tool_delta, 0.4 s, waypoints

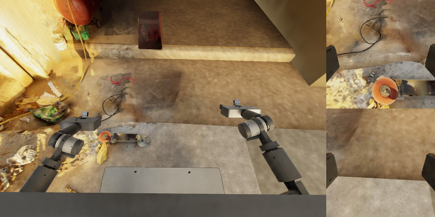R 388 670 460, 1 70 72, 100 0 -1, 86. L -413 711 413, -4 68 73, 100 4 1, 86. Base. Camera 1017, 0 83 56, 100 0 0

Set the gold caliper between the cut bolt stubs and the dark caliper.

R450500548500500500500 L450503547
